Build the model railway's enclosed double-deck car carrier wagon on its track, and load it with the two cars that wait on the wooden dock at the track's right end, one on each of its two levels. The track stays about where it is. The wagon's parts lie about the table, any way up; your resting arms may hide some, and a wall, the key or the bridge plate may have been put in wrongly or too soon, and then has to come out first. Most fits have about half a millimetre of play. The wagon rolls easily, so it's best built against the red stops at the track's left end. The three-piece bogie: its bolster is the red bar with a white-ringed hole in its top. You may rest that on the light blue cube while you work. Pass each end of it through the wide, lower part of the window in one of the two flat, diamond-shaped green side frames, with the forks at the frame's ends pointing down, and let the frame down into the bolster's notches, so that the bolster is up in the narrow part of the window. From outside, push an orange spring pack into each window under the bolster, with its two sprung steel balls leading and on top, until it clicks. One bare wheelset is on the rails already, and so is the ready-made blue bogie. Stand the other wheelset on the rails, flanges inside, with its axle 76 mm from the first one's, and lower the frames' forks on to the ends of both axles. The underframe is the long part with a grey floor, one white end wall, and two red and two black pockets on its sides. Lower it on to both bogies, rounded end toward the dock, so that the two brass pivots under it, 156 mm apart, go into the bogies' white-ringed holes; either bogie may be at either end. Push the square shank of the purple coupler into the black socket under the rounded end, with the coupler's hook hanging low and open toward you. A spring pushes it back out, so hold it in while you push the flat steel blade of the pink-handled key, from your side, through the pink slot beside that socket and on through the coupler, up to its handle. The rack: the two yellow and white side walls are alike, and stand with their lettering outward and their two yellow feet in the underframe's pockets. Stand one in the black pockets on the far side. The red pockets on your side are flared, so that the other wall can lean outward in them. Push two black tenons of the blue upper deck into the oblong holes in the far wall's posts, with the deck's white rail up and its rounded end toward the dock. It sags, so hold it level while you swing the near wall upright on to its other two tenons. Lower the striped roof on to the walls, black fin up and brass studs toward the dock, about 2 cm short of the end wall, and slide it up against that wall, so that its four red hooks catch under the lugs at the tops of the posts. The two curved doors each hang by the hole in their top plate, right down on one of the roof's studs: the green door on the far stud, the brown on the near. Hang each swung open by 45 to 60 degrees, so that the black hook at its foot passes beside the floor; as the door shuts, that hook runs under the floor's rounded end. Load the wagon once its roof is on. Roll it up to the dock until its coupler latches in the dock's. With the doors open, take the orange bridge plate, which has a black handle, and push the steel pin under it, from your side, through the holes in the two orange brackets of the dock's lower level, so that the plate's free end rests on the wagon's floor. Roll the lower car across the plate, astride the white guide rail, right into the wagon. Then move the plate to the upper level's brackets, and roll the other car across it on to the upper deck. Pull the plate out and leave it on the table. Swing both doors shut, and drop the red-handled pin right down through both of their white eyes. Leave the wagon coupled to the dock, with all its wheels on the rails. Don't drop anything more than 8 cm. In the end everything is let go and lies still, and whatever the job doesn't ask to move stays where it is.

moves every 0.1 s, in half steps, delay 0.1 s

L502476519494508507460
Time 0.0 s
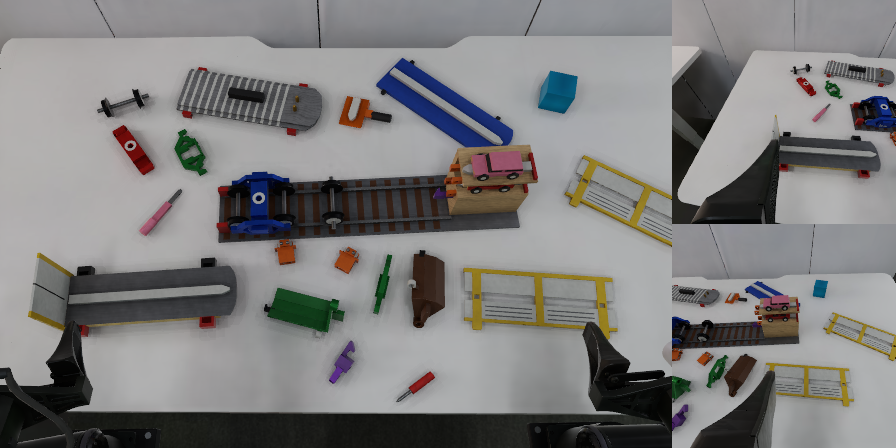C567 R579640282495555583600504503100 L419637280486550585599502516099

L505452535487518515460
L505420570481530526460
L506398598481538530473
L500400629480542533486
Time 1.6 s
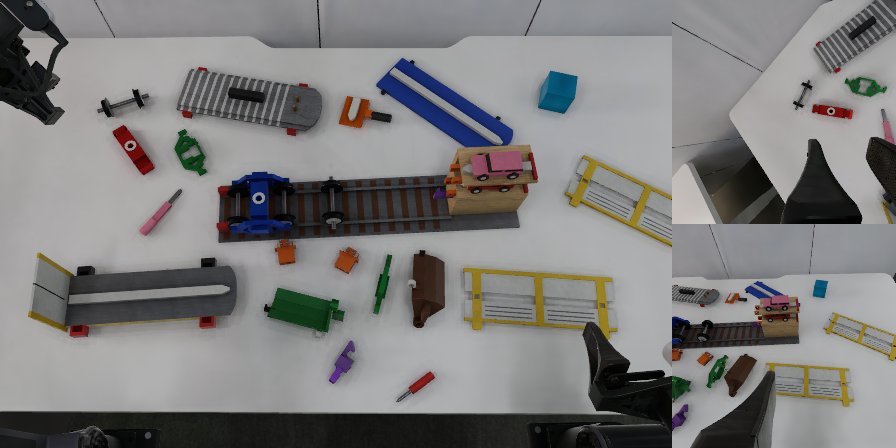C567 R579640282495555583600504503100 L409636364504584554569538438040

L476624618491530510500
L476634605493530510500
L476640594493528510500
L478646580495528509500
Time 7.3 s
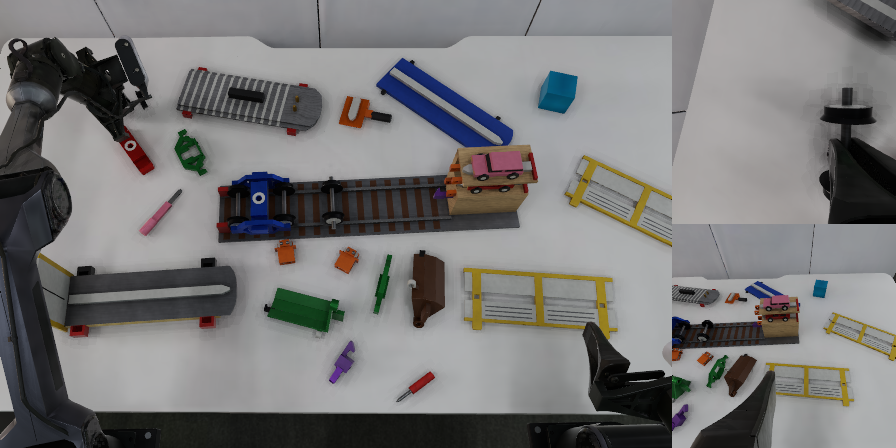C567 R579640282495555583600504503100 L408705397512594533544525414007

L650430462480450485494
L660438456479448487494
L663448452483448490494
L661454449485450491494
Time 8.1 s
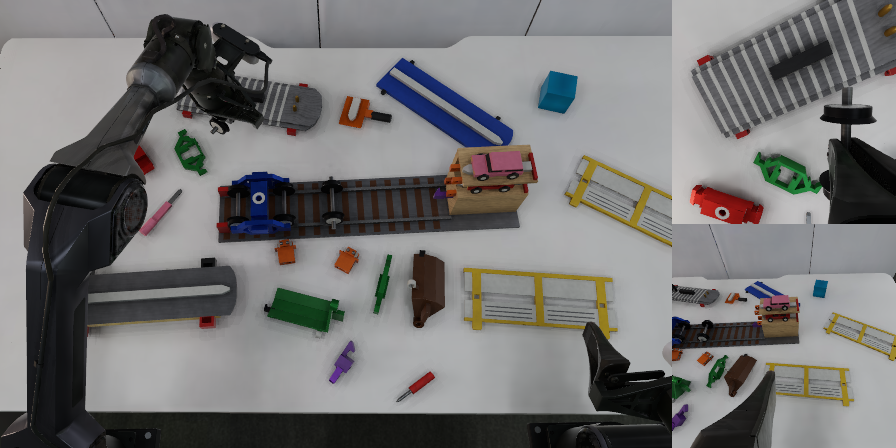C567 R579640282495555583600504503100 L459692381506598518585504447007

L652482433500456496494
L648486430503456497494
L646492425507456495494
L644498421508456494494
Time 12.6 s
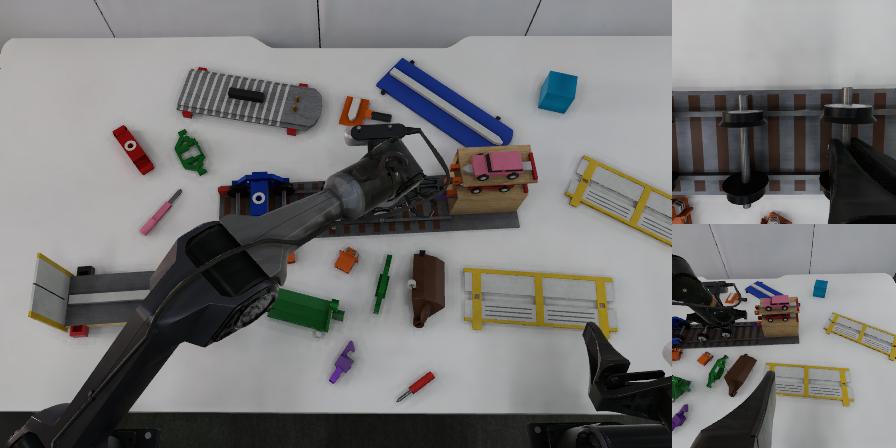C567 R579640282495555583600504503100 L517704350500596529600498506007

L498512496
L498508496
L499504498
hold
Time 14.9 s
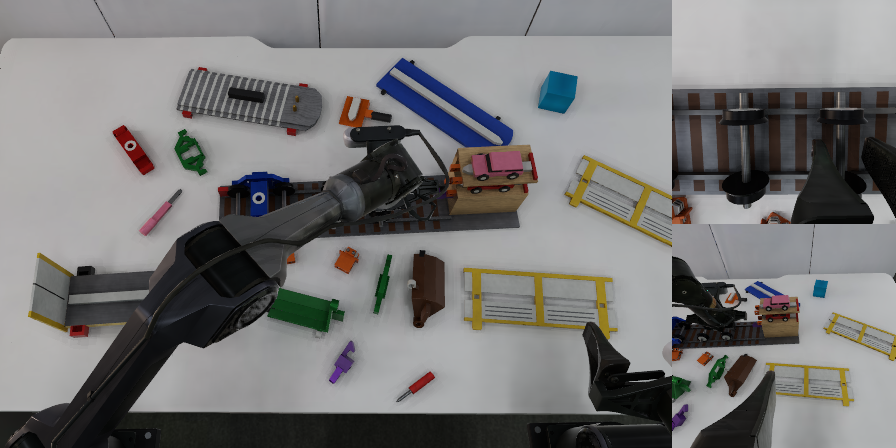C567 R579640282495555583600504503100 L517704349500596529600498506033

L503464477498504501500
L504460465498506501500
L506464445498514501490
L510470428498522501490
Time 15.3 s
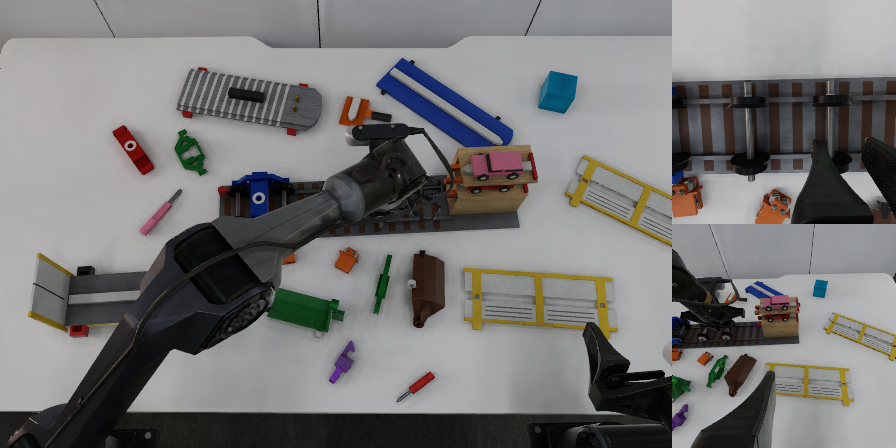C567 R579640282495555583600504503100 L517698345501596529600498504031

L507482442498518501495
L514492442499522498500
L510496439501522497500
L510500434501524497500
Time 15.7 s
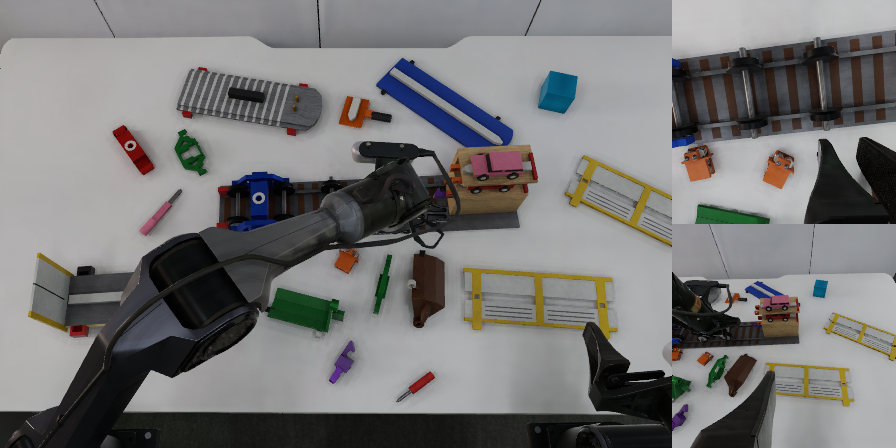C567 R579640282495555583600504503100 L518694334502596527600500493024

L512500453501518497500
L511500465501516497500
L504502470501514497500
L504504470501514497500
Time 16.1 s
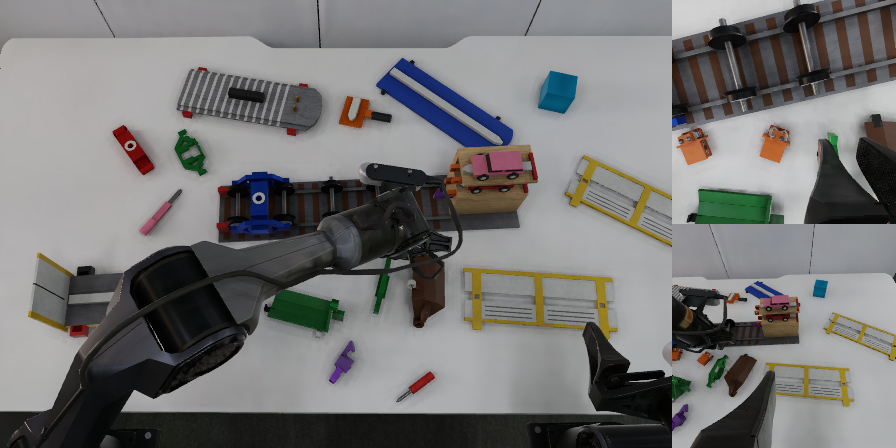C567 R579640282495555583600504503100 L518694325505596526599499483024

L505506472501512497500
L506504478501510497500
L505502487501508497500
L505504491501506497500
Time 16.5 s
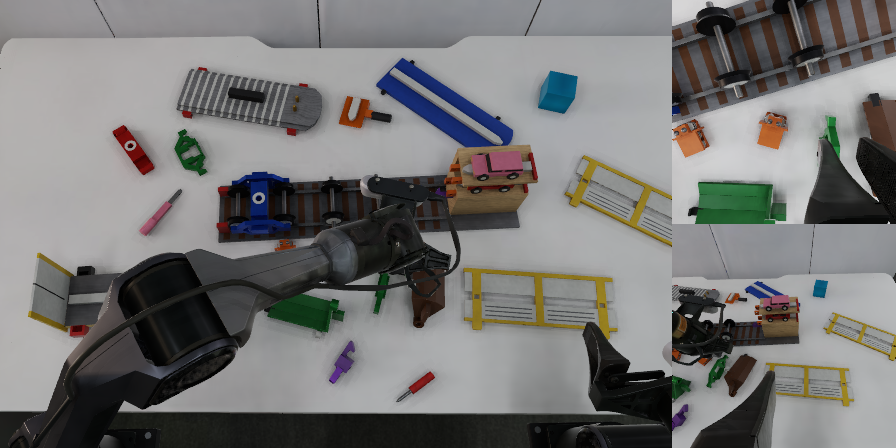C567 R579640282495555583600504503100 L518694321506597525598499478024

L504508489501506497500
L503510488501506497500
L506512493501506497500
L507510501
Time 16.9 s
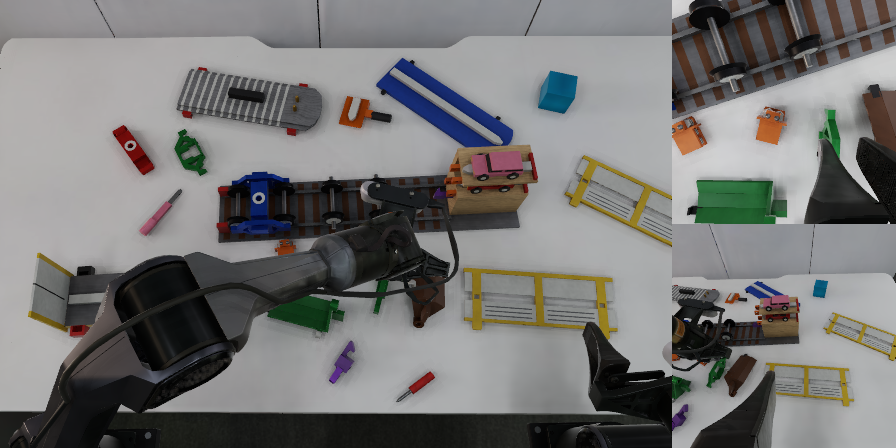C567 R579640282495555583600504503100 L518695319507597525597499476024

L506508504
L503508503
L502508504
L502508504
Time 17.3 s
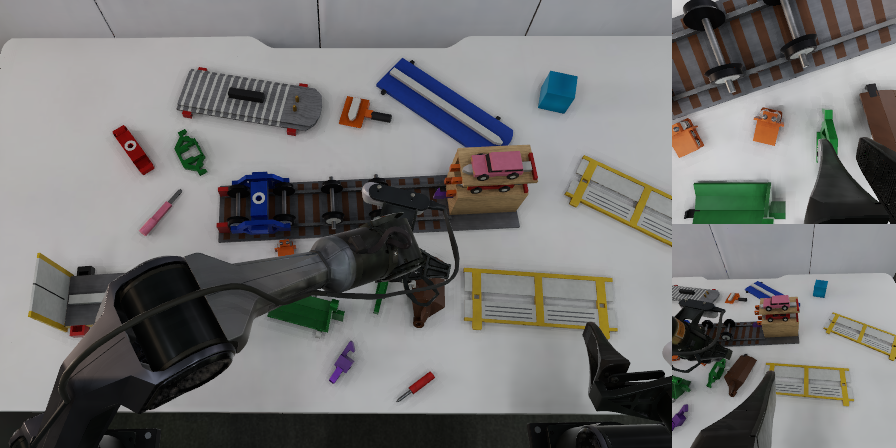C567 R579640282495555583600504503100 L519696319508596525597498475024

L502508504
L502508504
L501508502
L498506501
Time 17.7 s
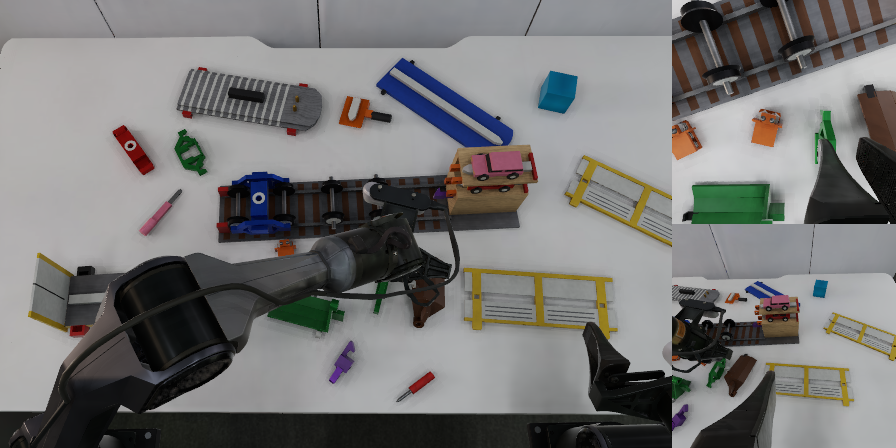C567 R579640282495555583600504503100 L519696319509596525597497474024

L496506502
L496506502
L498504501
hold
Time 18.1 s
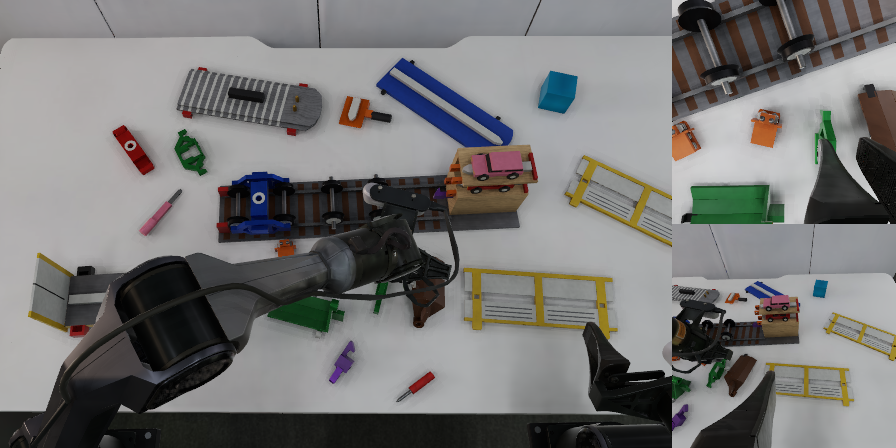C567 R579640282495555583600504503100 L519696319509596525596497474024

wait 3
L499510503
L500518504
L501528508
L501532508
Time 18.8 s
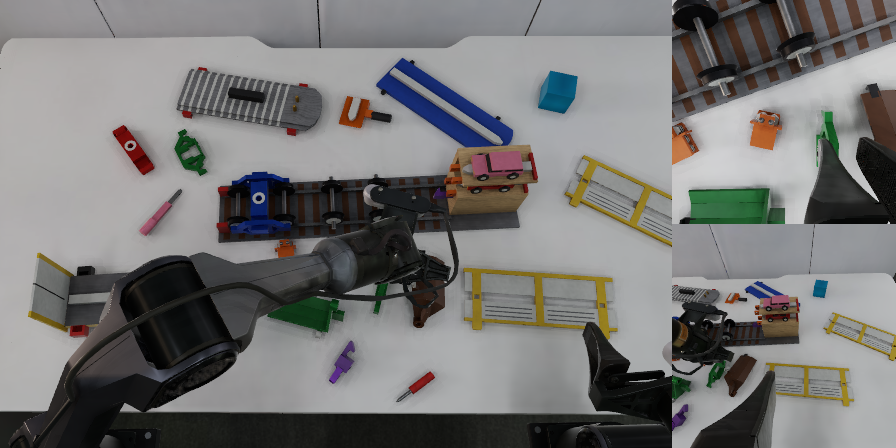C567 R579640282495555583600504503100 L519698319509596525596498473024

L501524506
L503520507
L502516505
L502516505
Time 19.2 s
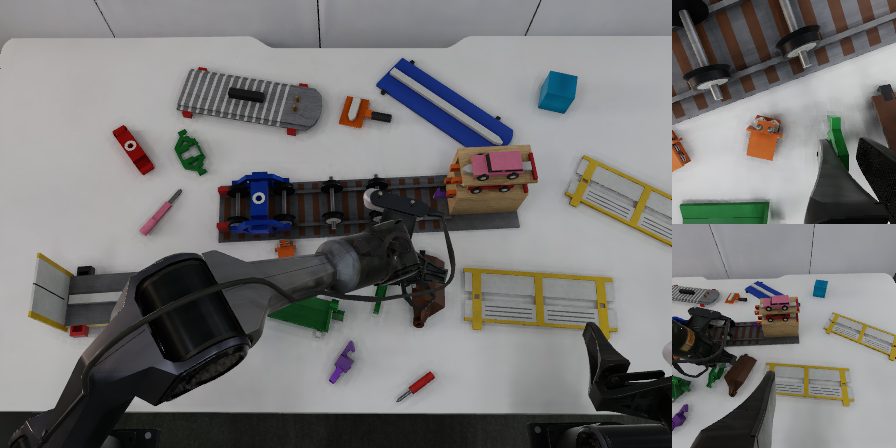C567 R579640282495555583600504503100 L519703320509596525596499472024

L503514507
L505514507
L505514507
L506508508
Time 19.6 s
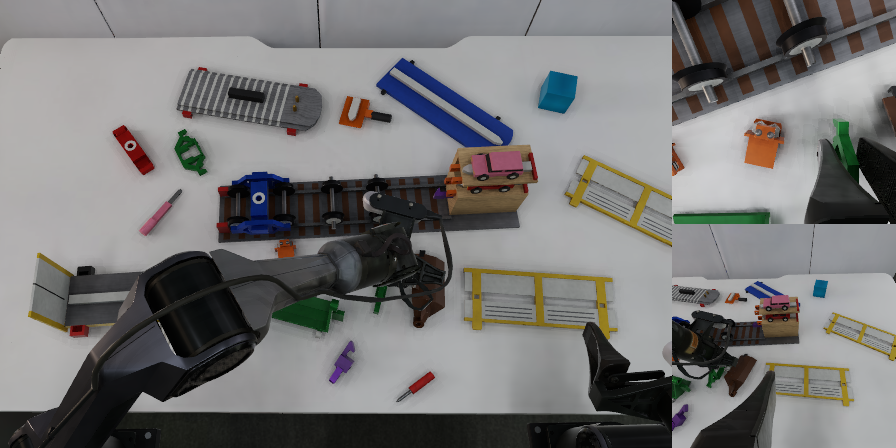C567 R579640282495555583600504503100 L519706320508597525596499472024

L508500508
L508496508
L510494507
L510492507
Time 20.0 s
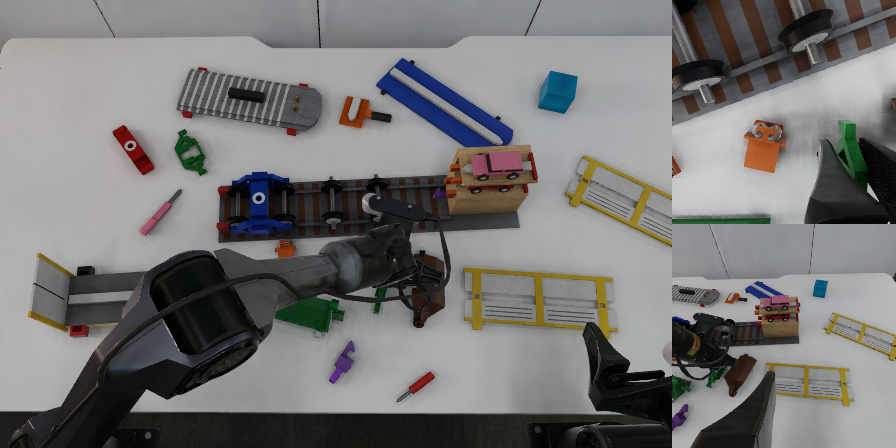C567 R579640282495555583600504503100 L519708320508597524596499472024

L510492507
L507492506
L503496503501500497477
L503498501500500500477
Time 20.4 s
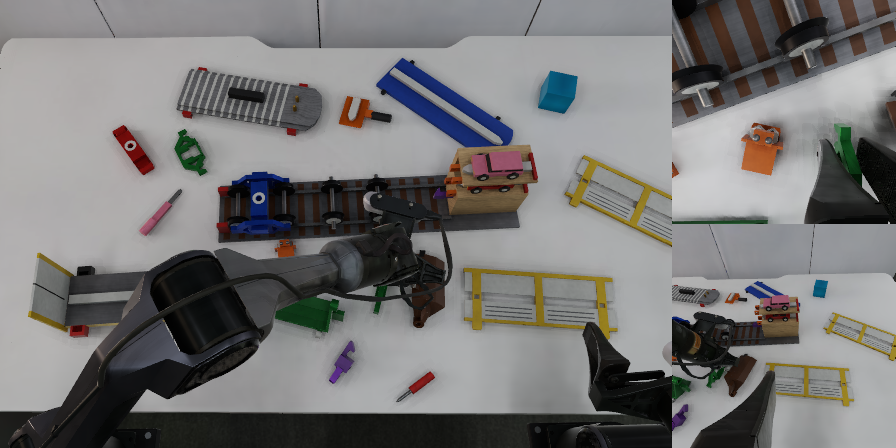C567 R579640282495555583600504503100 L519707321509596525596498473017

L502498499500500500491
L500498500500500500493
L497500499500500500493
L497500499500500500493
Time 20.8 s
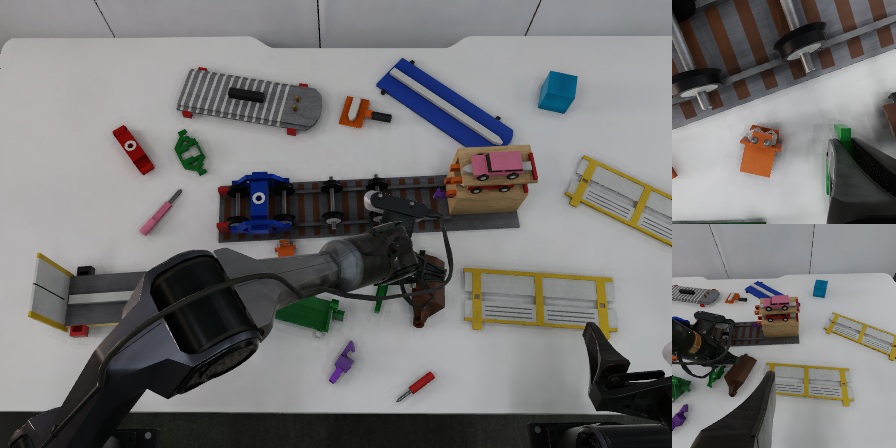C567 R579640282495555583600504503100 L520707321509596525596498473008

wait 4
R501488526490500498460 L497488499498498501493
R501478552481500497460 L497474499497496499493
R498468590472498497460 L490462498491486495493
R495460618469496494474 L484450498487476490493
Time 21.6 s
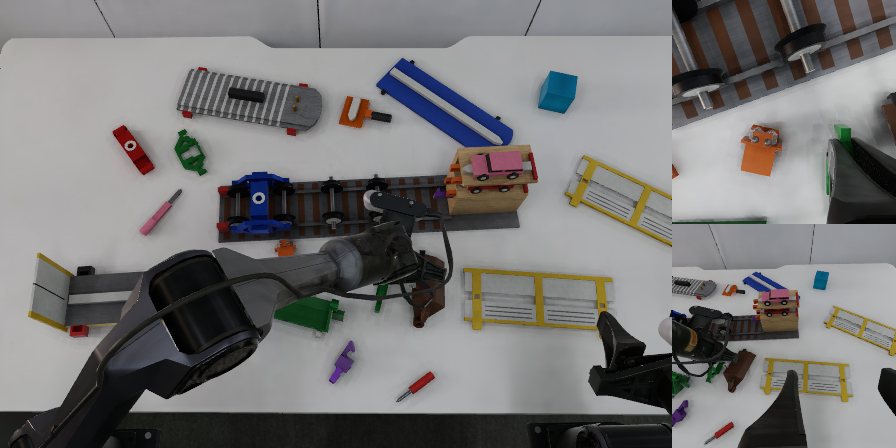C567 R579639286496563578600503503060 L520706321510596525597497474008

R468472630469484494487 L472452495476462485493
R442486631471476493500 L463460490468452481493
R407504611476462491500 L453468483460444478493
R381516592481452491500 L450470476455438478493
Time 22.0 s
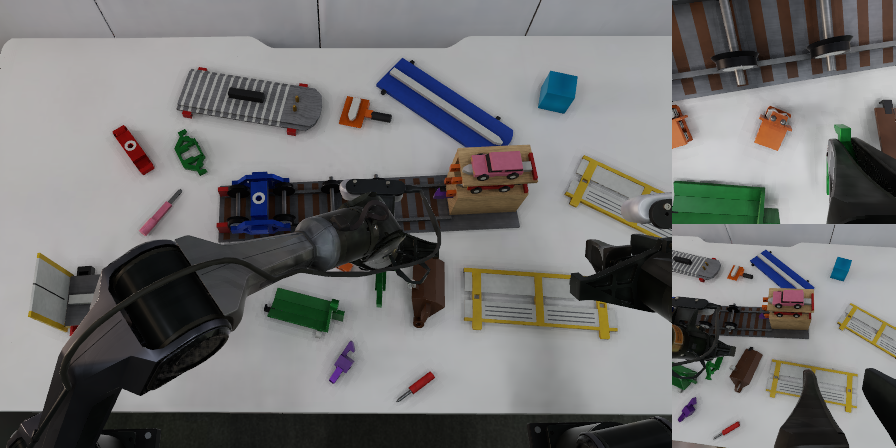C567 R572636305490578562599502513041 L515698321514598516599486496008

R356526566483446492500 L450472470451438478493
R346532548486444493500 L451472467449438479493
R339540525488444492500 L449472464446440478493
R337546511488444492500 L447474460445442479493
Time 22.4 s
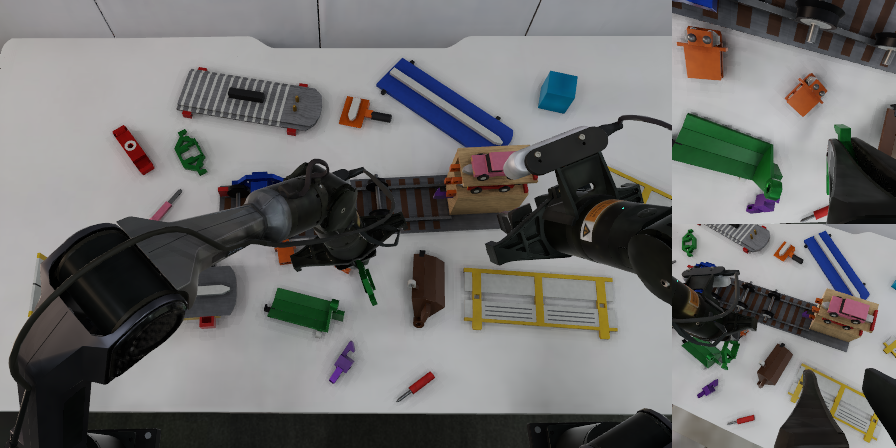C567 R550642315478586546591501542041 L507694318524597498591479536008

R337550493490446491500 L441476456444442477493
R340552479490448491500 L439480455443444475493
R345556461491452491500 L437486456447448475493
R348560449492452492500 L436490458449452474493
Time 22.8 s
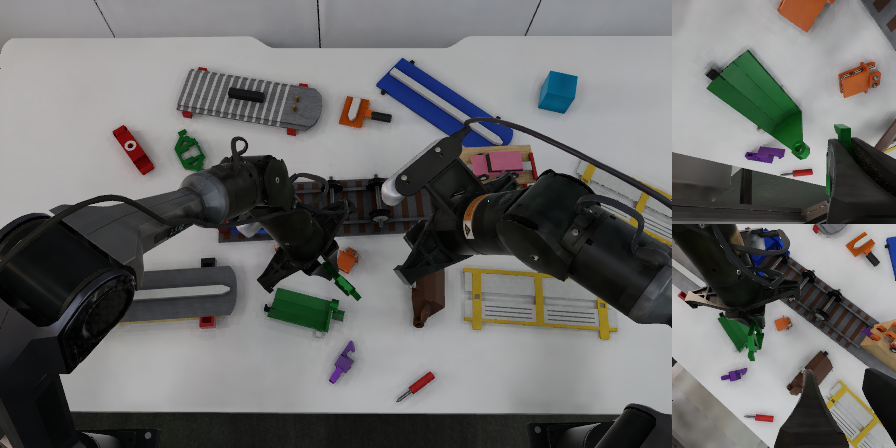C567 R524652313472591530573500568041 L495692312538590481569485571008

R366560445495458493500 L444494463459460477493
R383556447495464493500 L451496469465468480493
R413546462496474495500 L476494480478482486493
R436538474499482498500 L494490485489494490493
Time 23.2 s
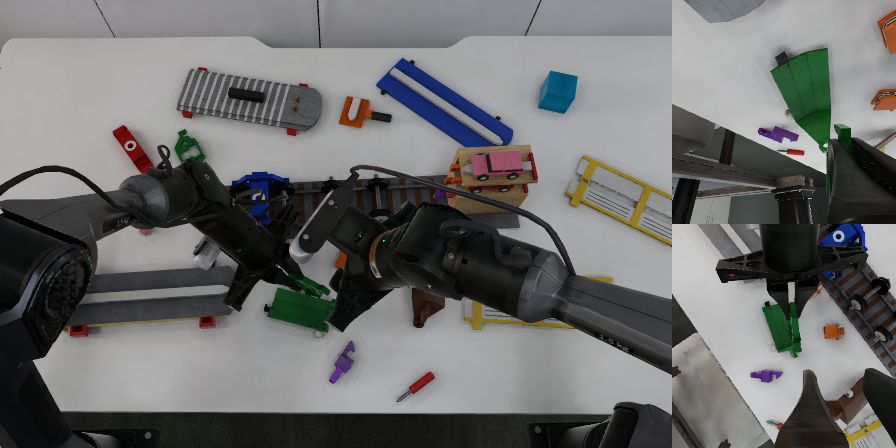C567 R505662305472594520556500583041 L485692308551582474550496587008

R460524489500490500500 L506490489495500493493
R476516500 L508490488496502495493
R485506505 L508490488496502495493
R489500505 L506490489496502495493
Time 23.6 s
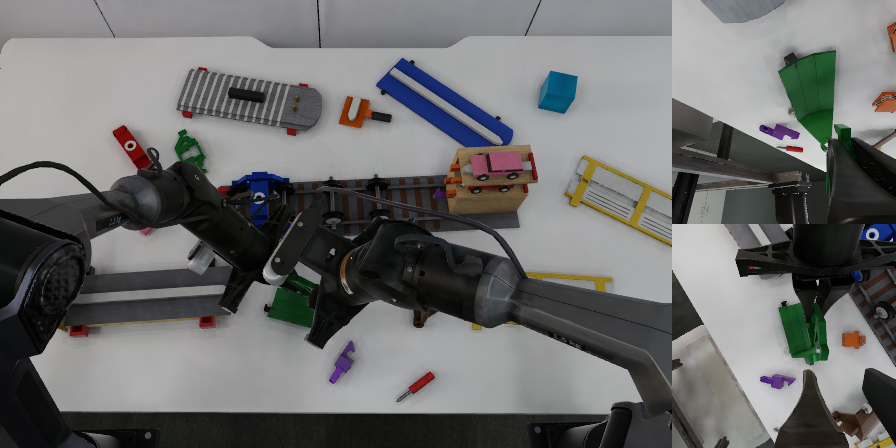C567 R498668301473595516550500587041 L484692308554580474547498588008

R491498504 L505492491
R491498504 L504494494
R491498504 L503498497
R491498504
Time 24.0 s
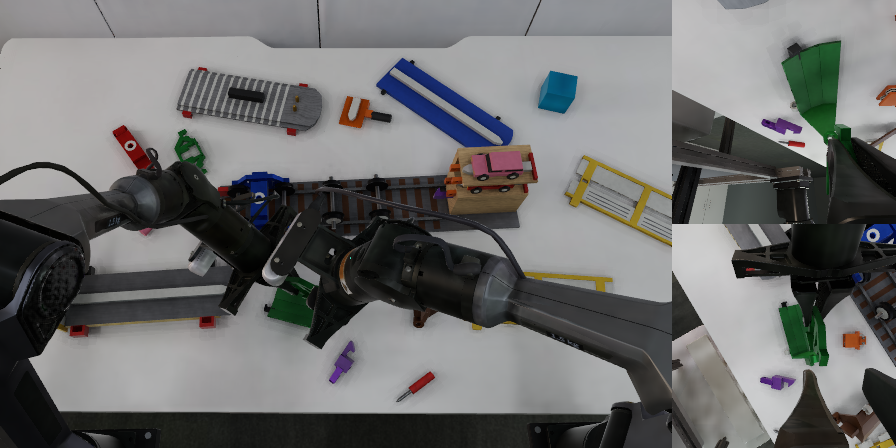C567 R498668301473595516550500587041 L484691307555578472547498588008

R493498503
R495498502
hold
hold
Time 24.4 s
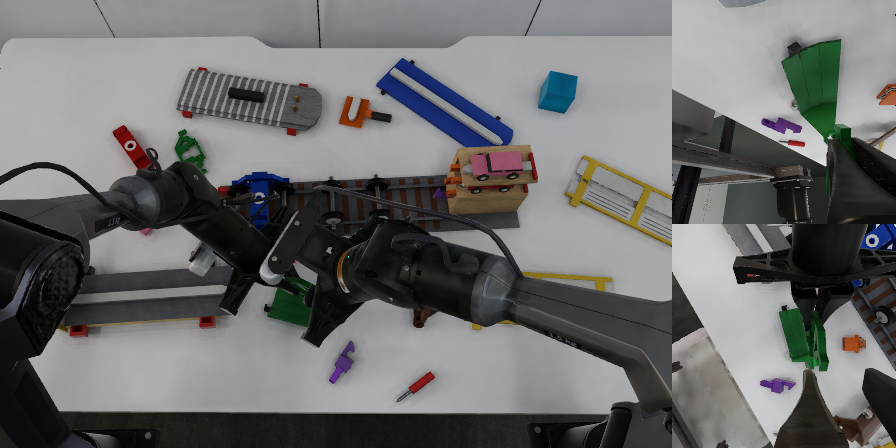C567 R497668302472594517550500587041 L484691307556578472547498588008

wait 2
R495510502
R491520504501500502500
R485530506
R485534506500500504500
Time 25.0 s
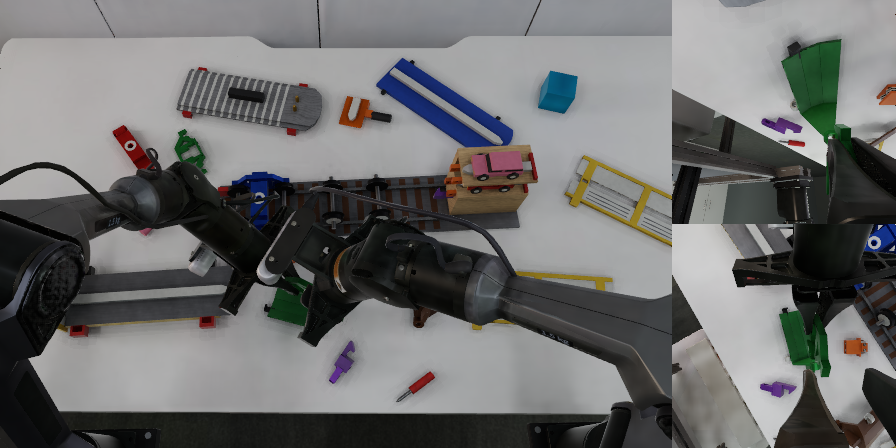C567 R495669303471594517549500587041 L484691307556578472547498588008

R493530503
R496528502
R498526501
R501526502
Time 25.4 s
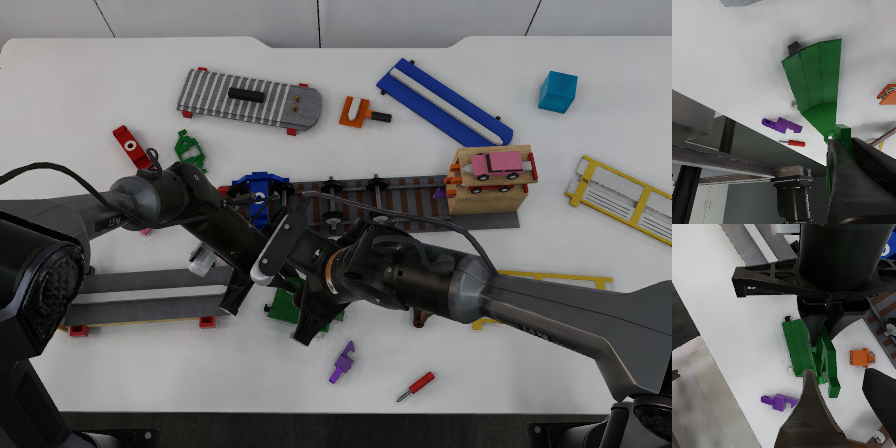C567 R492673303469593517549500587041 L484691306555578472547498588008

R501526502
R504518500
R504518500
R505520502
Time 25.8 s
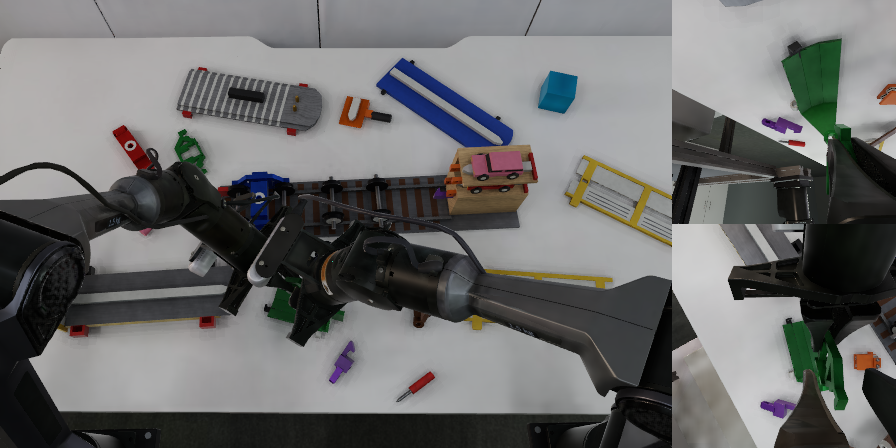C567 R491676304468593517548501588041 L484691306555578472547498588008

R505522502
R507516501
R508512499
R510508498
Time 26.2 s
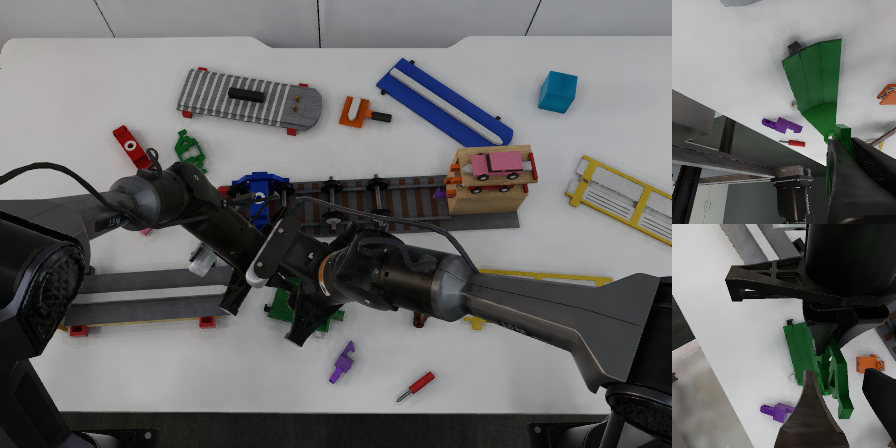C567 R490677304468593517548501588041 L484691306555578472547498588008

R510508498
R510508498
R511508500
R508506499499502498460
R504504500500500500460
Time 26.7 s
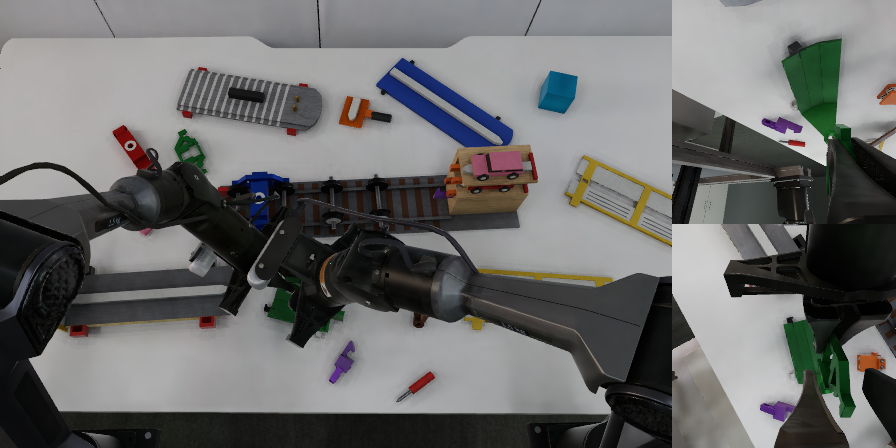C567 R491678304469594516548501588041 L484691306555578472547498588008

R503502501500500500475
R501500502500500500494
R500498500500500500494
R500498500500500500494
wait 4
L499500503500500500527
L499498503500500500527
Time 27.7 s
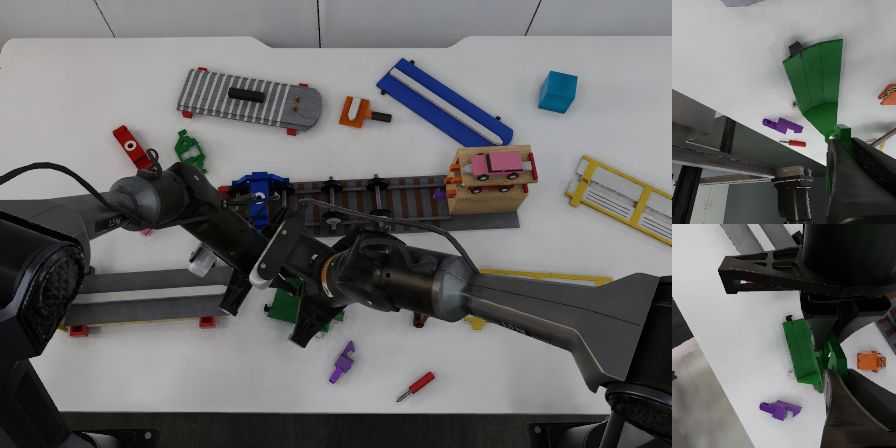C567 R491679304469594516549501587008 L484691306555578472547498588011

L501498502500500500519
L501498502
L499500503
hold
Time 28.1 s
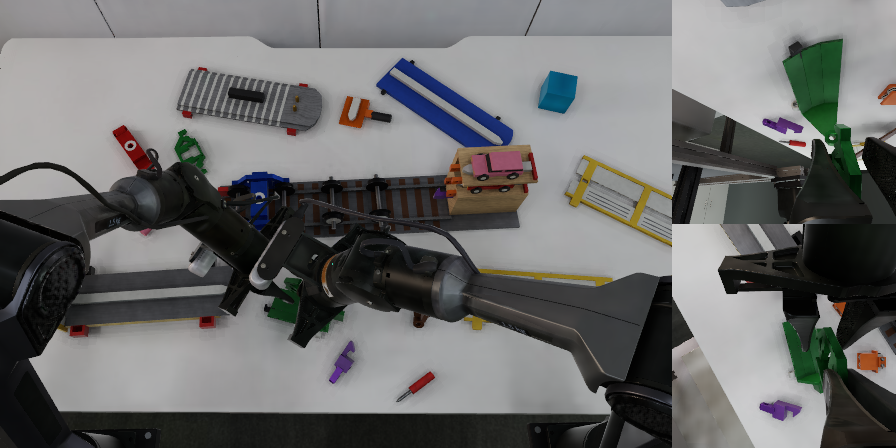C567 R491679304469594516549501587008 L484691306555578472548498588034

hold
L487482506
L473466512
L463452516
L458450519
L471466513
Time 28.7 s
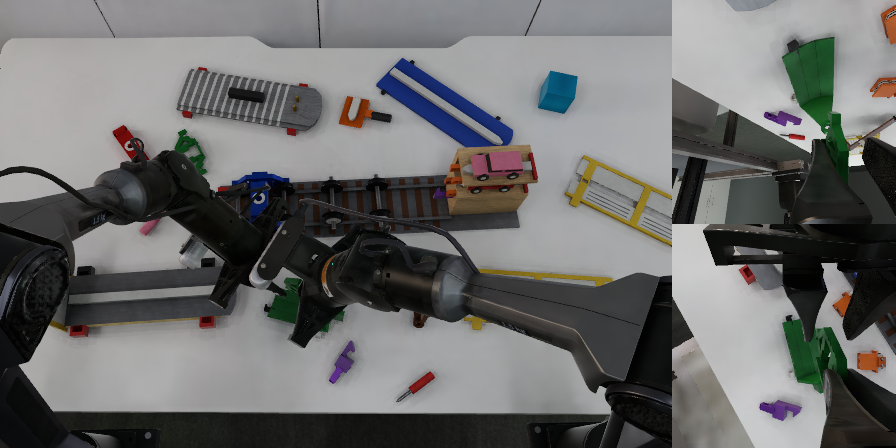C567 R491679304469594516549501587008 L482687308556578471548498588034

L483484505
L492496501
L496500500
hold
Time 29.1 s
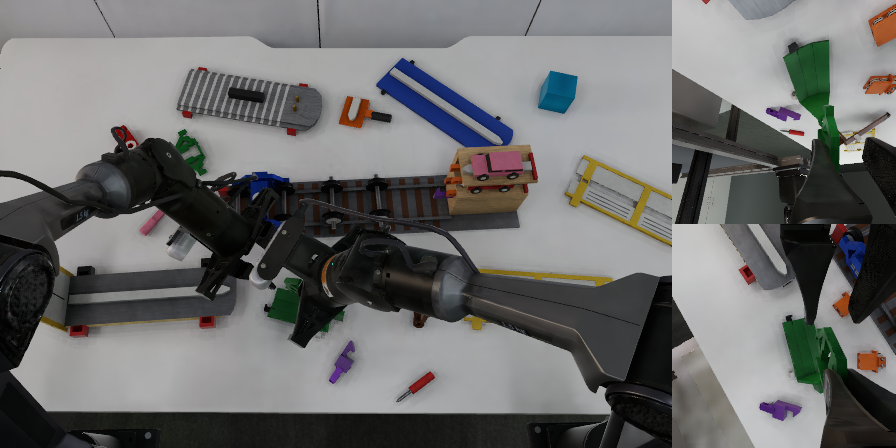C567 R491679304469594516549501587008 L479682309556578471548498588034

hold
hold
hold
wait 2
L479512512507502510524
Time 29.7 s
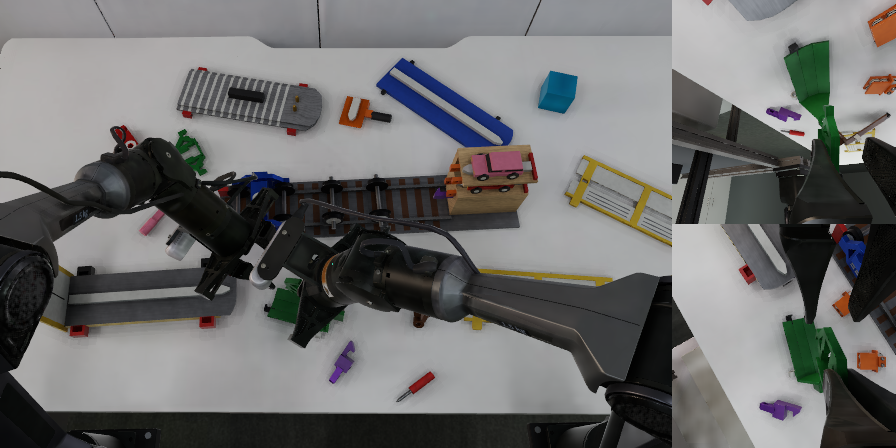C567 R491679304469594516549501587008 L479682309556578471548498588034

L459522520511502519524
L430536540519504533513
L411546557525506541500
L396554572529506546500
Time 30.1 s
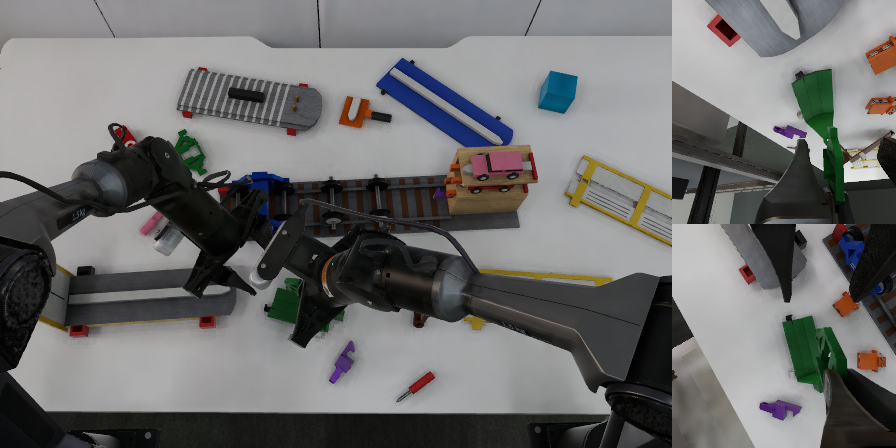C567 R492679304469594516549501587008 L471686312545585474551499586058

L386558579529508551500
L385556581529508551500
L388552582530510548500
L393540589531510545500
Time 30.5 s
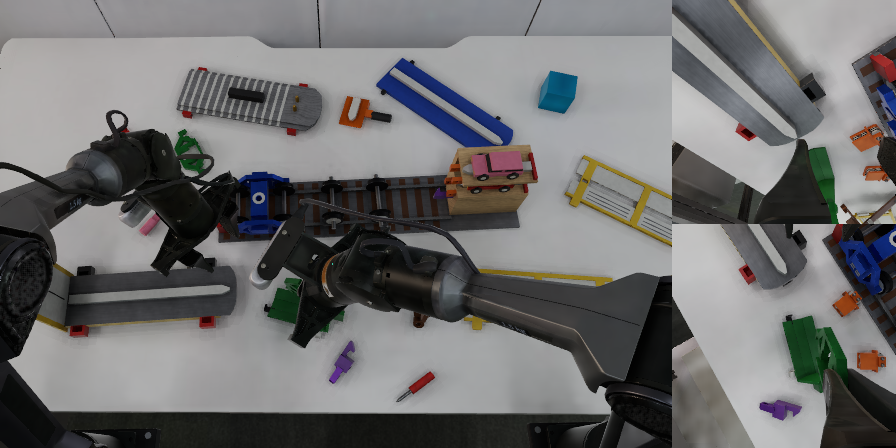C567 R492679304469594516549501587008 L453693323519597487556500583058

L397532594532512543500
L397524604536516541500
L397518613540520541500
L402508624543526542500
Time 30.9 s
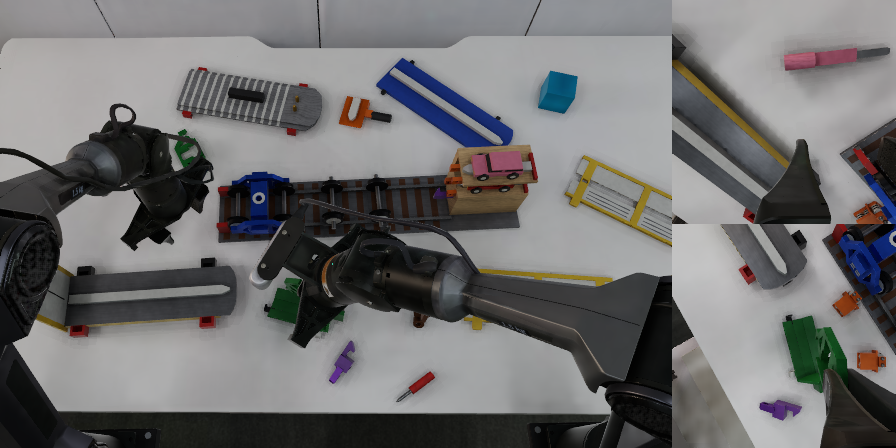C567 R492679304469594516549501587008 L436698337494600504562501579058

L408502633545530542500
L422500626541530534500
L435500616537530530500
L456504589527524521500
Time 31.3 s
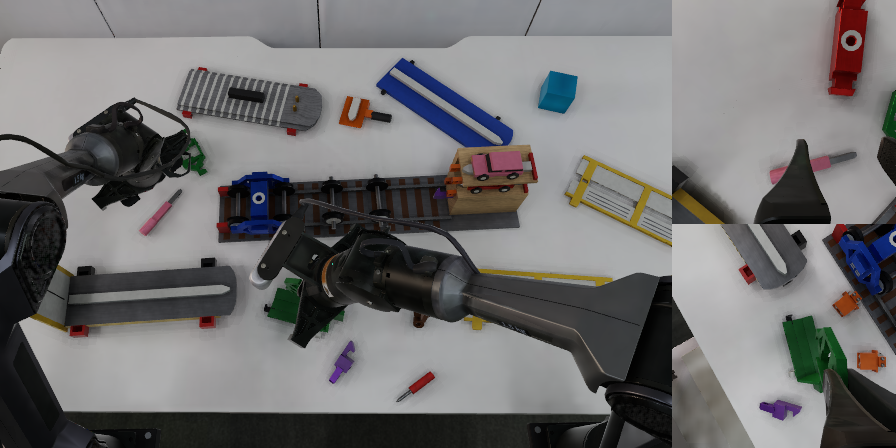C567 R492679304469594516549501587008 L421698357475593528573499568058

L471508568519518513500
L486514543511512506500
L494516527505506502500
L500514515
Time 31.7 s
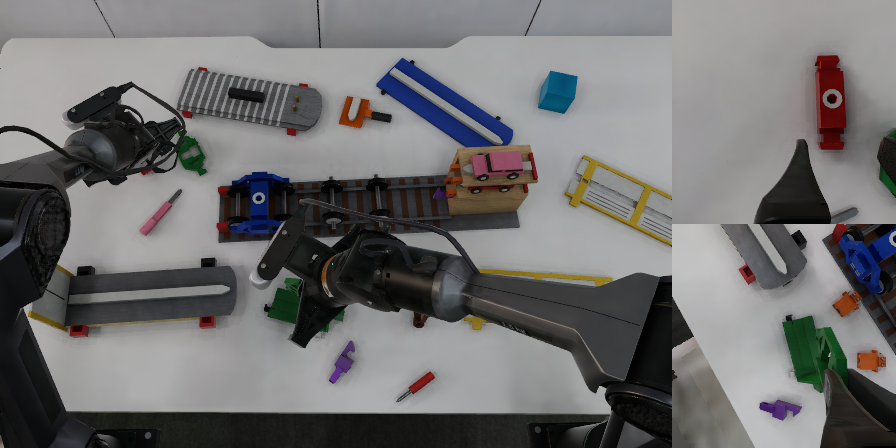C567 R492679304469594516549501587008 L415698366471587540579499561058

L502510510
L503508507
L503508507
L502506505
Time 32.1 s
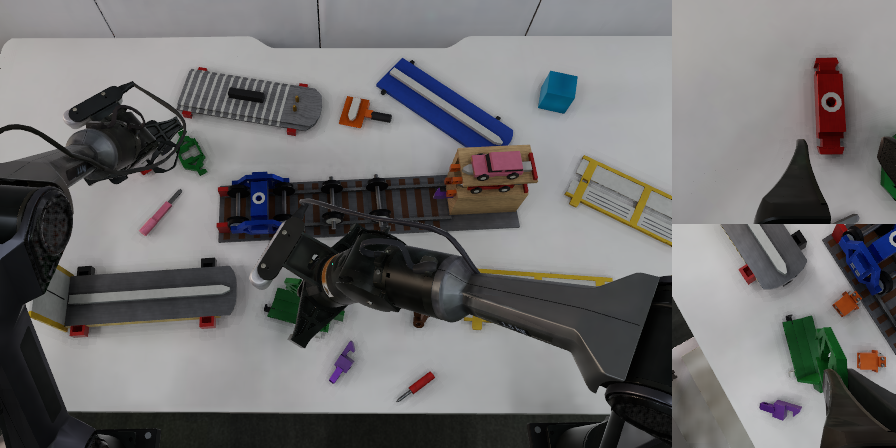C567 R492679304469594516549501587008 L415699367471587540580499560058

L502504504
hold
hold
hold
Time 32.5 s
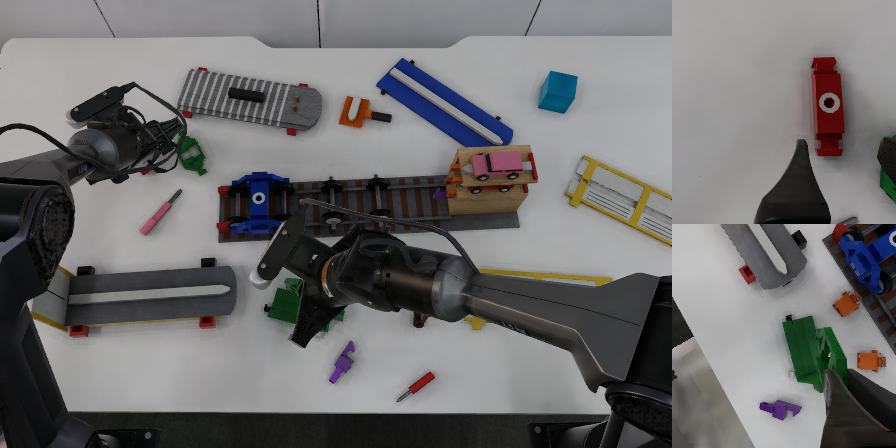C567 R492679304469594516549501587008 L416700368471587541580498560058

hold
L497508503
L494516507
L490524511
L488528512
L491520510
